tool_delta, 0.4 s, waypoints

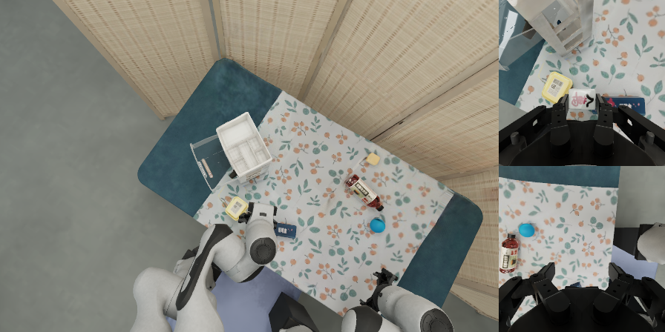R 381 925 -223, 2 100 -1, -52 0 -86, 85. L 30 1056 2, -2 96 27, 98 7 -16, 41. Camera 1241, 0 98 18, 100 0 0

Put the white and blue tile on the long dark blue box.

L439600554500500499484
